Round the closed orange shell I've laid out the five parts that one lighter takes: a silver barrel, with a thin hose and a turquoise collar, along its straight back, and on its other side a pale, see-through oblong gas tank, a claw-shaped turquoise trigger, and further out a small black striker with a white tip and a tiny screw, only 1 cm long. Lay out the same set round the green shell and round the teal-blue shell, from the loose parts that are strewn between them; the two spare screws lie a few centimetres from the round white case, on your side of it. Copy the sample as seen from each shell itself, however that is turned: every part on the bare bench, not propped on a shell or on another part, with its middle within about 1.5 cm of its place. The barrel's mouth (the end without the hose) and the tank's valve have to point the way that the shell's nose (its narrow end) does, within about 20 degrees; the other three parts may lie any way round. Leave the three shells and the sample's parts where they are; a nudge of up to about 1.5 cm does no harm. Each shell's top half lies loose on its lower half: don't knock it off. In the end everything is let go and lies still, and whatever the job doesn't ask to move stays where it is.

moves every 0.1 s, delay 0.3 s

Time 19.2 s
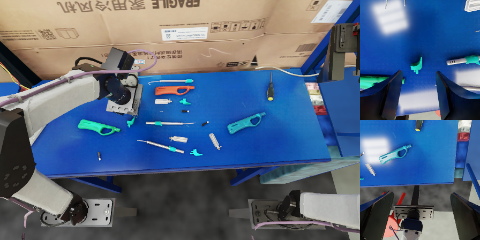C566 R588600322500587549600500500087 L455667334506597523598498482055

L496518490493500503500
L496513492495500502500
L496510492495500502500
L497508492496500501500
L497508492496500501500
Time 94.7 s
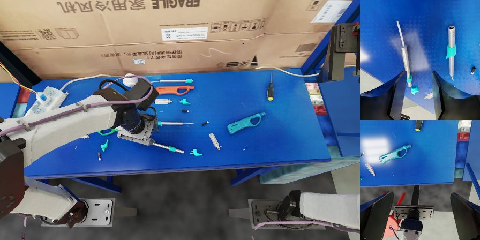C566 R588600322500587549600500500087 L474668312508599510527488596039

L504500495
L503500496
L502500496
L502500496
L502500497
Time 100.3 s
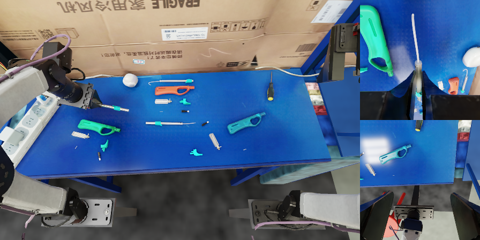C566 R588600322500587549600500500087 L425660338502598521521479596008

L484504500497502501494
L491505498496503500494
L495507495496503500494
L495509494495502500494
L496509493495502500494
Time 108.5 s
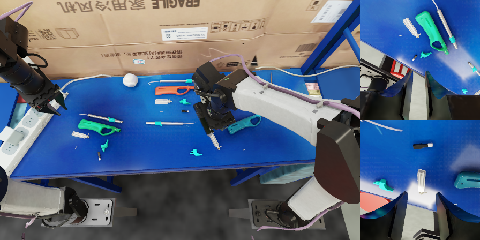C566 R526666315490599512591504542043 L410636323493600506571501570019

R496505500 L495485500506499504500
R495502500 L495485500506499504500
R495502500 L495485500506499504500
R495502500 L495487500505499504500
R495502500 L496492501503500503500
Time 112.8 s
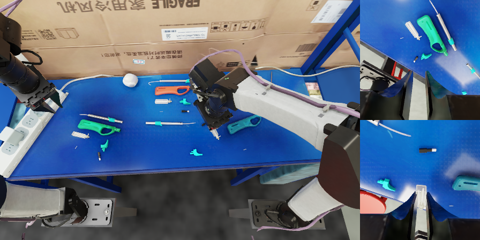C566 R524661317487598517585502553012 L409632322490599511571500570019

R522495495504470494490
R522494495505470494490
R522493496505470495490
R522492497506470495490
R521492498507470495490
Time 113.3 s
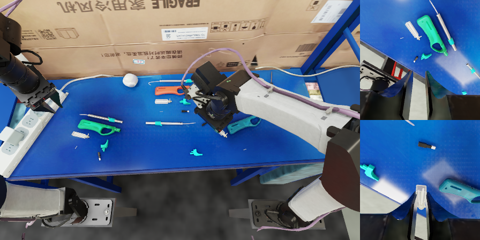C566 R528663316488598515563496578012 L409632322490599511571500570019

R520492499507470496490
R520492501508470496490
R520492503509471496490
R520492503509471496490
R520492504509471496490
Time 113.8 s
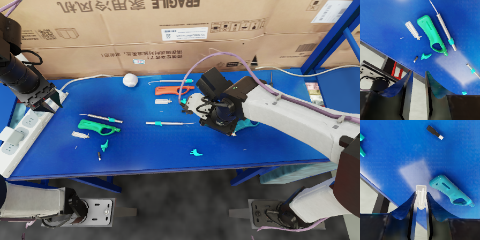C566 R534662314489598514532491594012 L409632322490599511571500570019

R520492505510471496490
R520493505510471497490
R520494504509471497490
R519495504509471497490
R517500502507473496490
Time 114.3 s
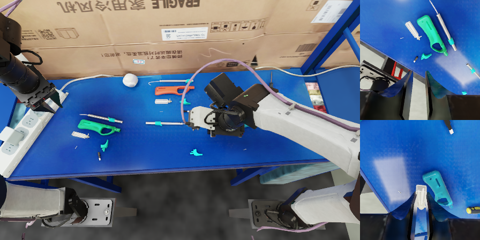C566 R539662313488598515499484599012 L409632322490599511571500570019

R515504501504477496490
R512505501503482497490
R509504501502488498490
R507505499500492498490
R506506498499495499490
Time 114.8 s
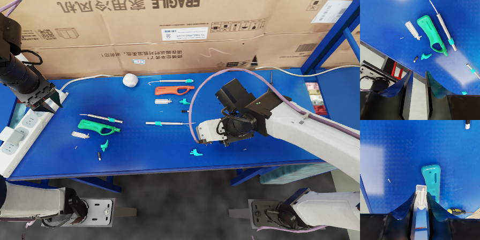C566 R544664313489598515471482594012 L409632322490599511571500570019

R507509496498496498490
R507512495497497498490
R507511495497498498490
R507508496
R507505496
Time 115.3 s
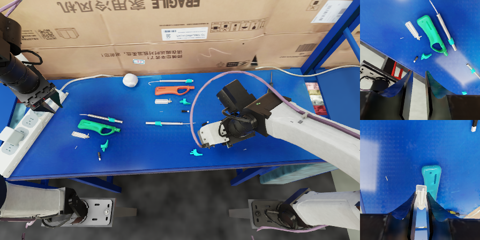C566 R545665313490599514465483592012 L409632322490599511571500570019

R506504497
R506504497
R506504497
R506504497
R506504497
R505503496
R503501497
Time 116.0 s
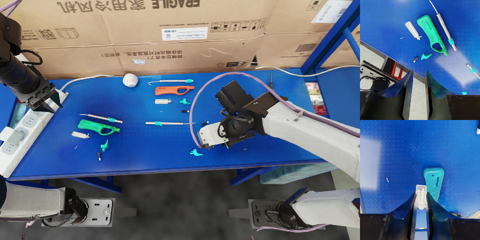C566 R545666313491599513465485592012 L409632322490599511571500570019

hold
hold
hold
hold
R500498500
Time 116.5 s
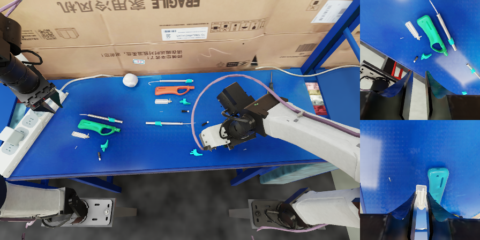C566 R546668312492599511464487592012 L409632322490599511571500570019

R500497500
R500497501
R500497501
R500497501
R499497500
R499497500
R497505496498498499490
R496513491495497497490
R497519489493497495490
R500525488491497493490
R501523488491497493490
R502519490492498494490
R501513492494498496490
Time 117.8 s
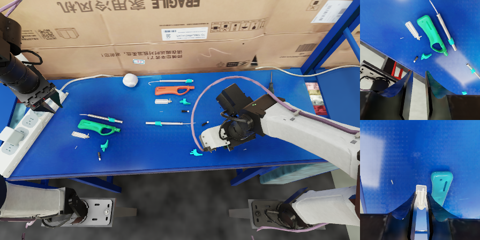C566 R547671311494600506462492592012 L409632322490599511571500570019

R500510494496498497490
R499506495497499498514
R499506495497499498511
R500506495497499498509
R500506495497499498500
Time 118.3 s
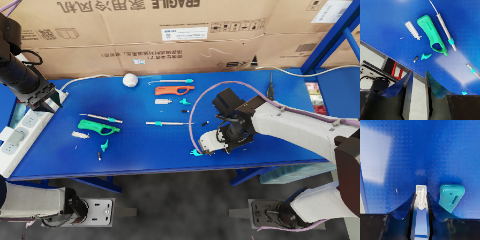C566 R547675310497600502462497592013 L409632322490599511571500570019

R499505495497499498500
R500505495497499498500
R499496500501500500500
R499486506505501503500
R496478509508501505500
R494470511511501507500
R490466512512500508500
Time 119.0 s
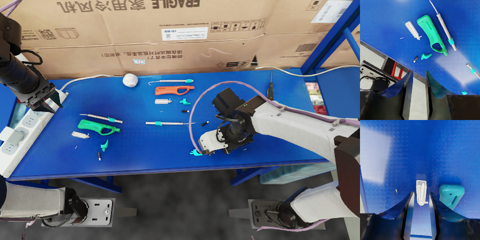C566 R547675310497600502462497592023 L409632322490599511571500570019

R486464513512499508500
R476470516509497506504
R465475519506496504500
R457479522504494503500
R455489519499494500506
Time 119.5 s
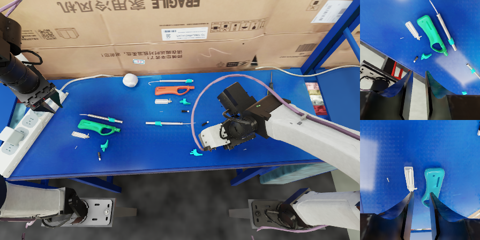C566 R544665314488598516463481591024 L409632322490599511571500570019

R457498516496494497505
R458501514495494496500
R471502506495496496500
R477505503495497495500
R480508501494497494500
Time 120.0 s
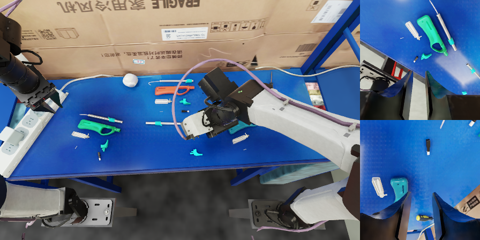C566 R527660324483597518455476586032 L409632322490599511571500570019

R478510503494497494500
R481511501494497494500
R486508499495498495500
R492508496495498495500
R495509494495499495500
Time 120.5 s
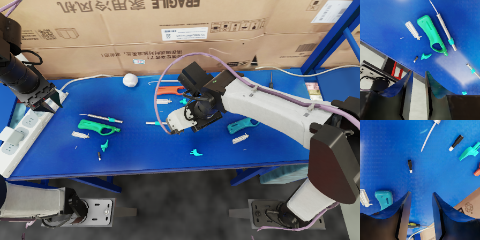C566 R518662328486598514450481585032 L409632322490599511571500570019

R498511493495499494500
R497512493495499494500
R497512494495499495500
R497511495495499495500
R497508495496499496500
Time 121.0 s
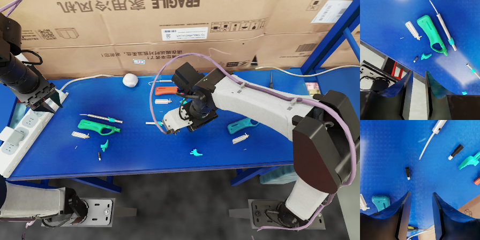C566 R517666328488599510449485585032 L409632322490599511571500570019

R497505495496499496500
R498503495497499497500
R498502495497499497500
R498503495497499497500
R498503495497499497500
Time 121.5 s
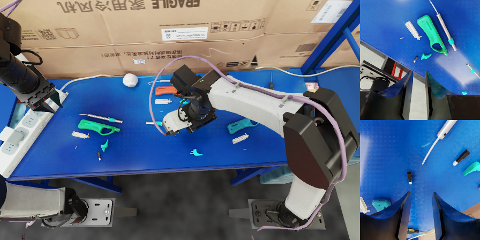C566 R517668328490599509449487585032 L409632322490599511571500570019

R498503495497499497500
R498503495497499497500
R498503495497499497500
R498502495497499497500
R499501496498500498500
R500500497
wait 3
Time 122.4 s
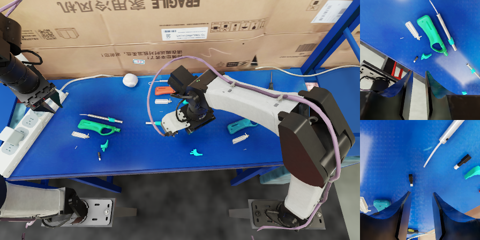C566 R516668327492599506447490585032 L409632322490599511571500570019

R504508493497500497508
R508516488496499495508
R510521487494499494505
R512524486494500494500
R513527486493500493500
R514528486493500493500
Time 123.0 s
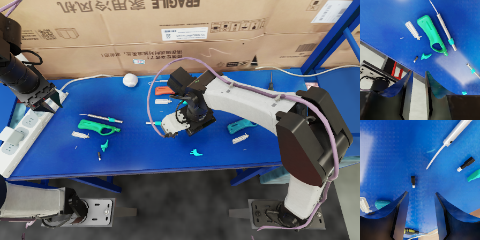C566 R516670326494600504447493584039 L409632322490599511571500570019

R512526488494500493500
R511523489494500494500
R510519490495500495500
R510519490495500495500
R510519490495500495500
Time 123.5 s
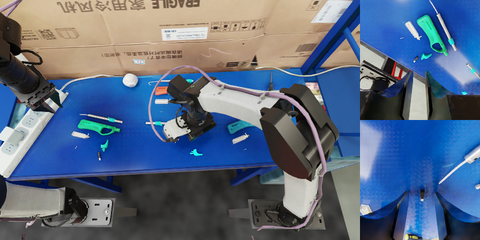C566 R518677324500600499446501584039 L409632322490599511571500570019

R510519490495500495500
R510519490495500495461
R510519490495500495461
R511518488494501495480
R511518487494501495500
R511518488494501495500
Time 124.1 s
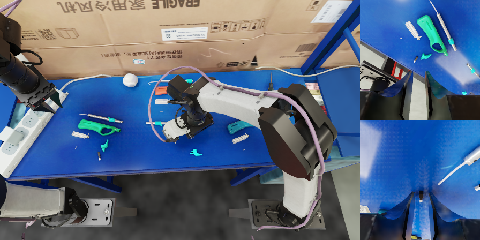C566 R518677324499600500446500584005 L409632322490599511571500570019

R512518487494501495500
R504496496499501500496
R496474504505501506496
R494465506507501508496
R493456507509501510496
R500449506511501512496
R509448504512502512496
R526462498510504509496
R538477494508505506496
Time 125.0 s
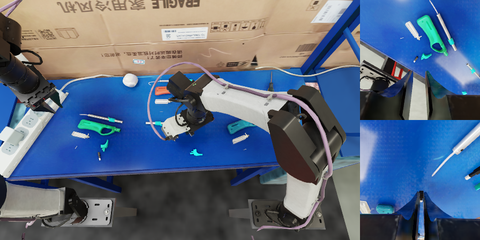C566 R516669326493600506446492584005 L409632322490599511571500570019

R546489495507506504496
R531493501507504504496
R528493503508503504496
R530494503509503504496
R541497500509504503496
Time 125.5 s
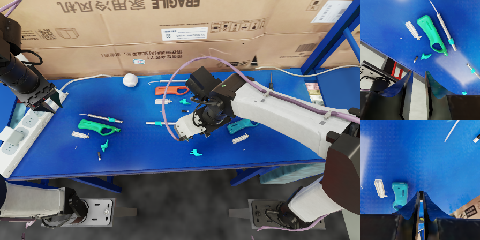C566 R530661320490599511452486586005 L409632322490599511571500570019

R532495503509503503496
R530494504509503503496
R533496504509503502496
R542498500509504501496
R533497501509502501496
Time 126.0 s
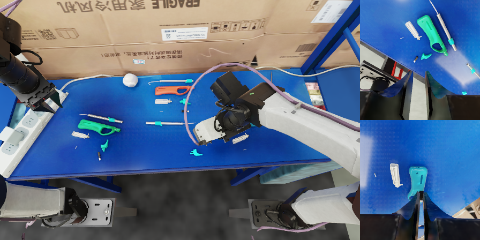C566 R541661318489598514456483588005 L409632322490599511571500570019

R532497502509502501496
R535498502509502500496
R541499500508503499496
R532498501508502500496
R525502500506500499496
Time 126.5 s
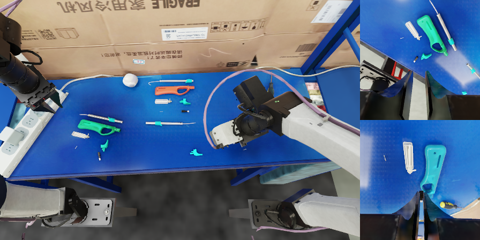C566 R556662314491598517461481590005 L409632322490599511571500570019

R522506499503500499496
R521508498502500498496
R518506499
R514506499503500499496
R511503500503500500496
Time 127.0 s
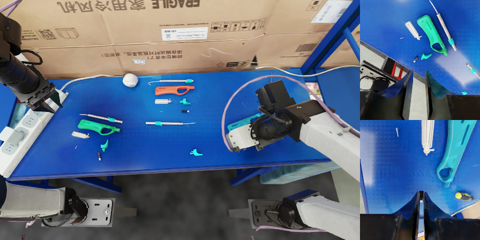C566 R567664312494598517464482591005 L409632322490599511571500570019

R507503502503500500496
R505505501502500500496
R504508500500500500496
R504511498499500499496
R504513498498500499496
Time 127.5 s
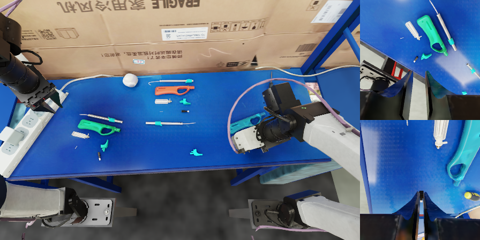C566 R570665311495599515464484592005 L409632322490599511571500570019

R504510499
R504507500
R503505500
R503504501
R503504501
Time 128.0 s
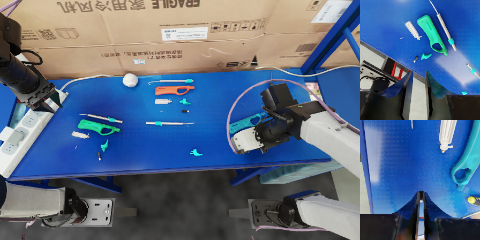C566 R571667310496599511463488592005 L409632322490599511571500570019

R503504501
R503504500
R503504500
R503503501
R503502502
R503502502
R503502502
R503502502
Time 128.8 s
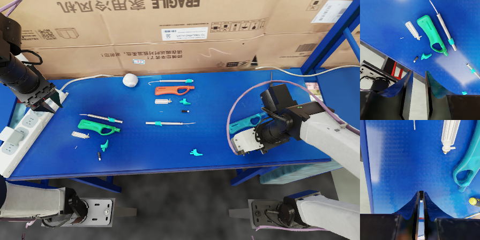C566 R571668310496599511463488592005 L409632322490599511571500570019

R502502502
R502501502
R500500502
R500499502
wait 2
R501506497497500499496
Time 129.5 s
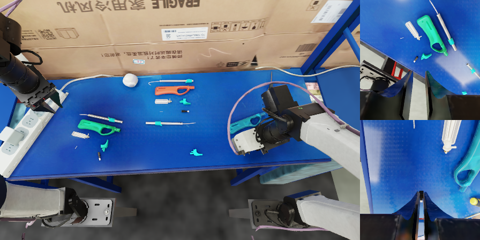C566 R571669310496599512463488592005 L409632322490599511571500570019

R501513493493500498496
R502519489490500497496
R502522488489500497496
R502518489490500497496
R502515490492500498496
R502510492494500498496
R502507494496500499496
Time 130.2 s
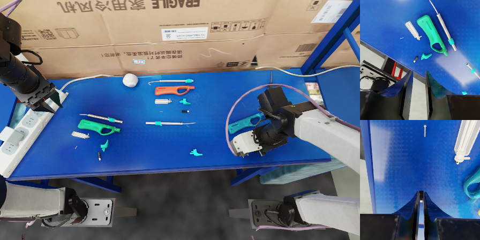C566 R572675307499600502463498593005 L409632322490599511571500570019

R501505496497500499514
R501504496498500499512
R500503496498500499509
R500503496
R501503496
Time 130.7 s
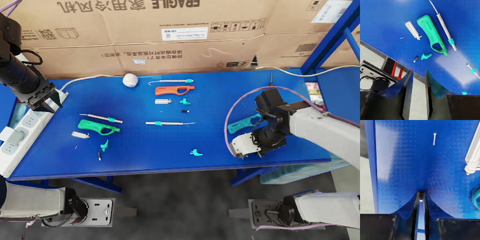C566 R572677306500600498463502593017 L409632322490599511571500570019

R501503496
R500492503503500501500
R498482509508501502500
R497473513513500503500
R496467515516500504500
R495466514516500504500
R494468511515500504500
R481471506511502507508
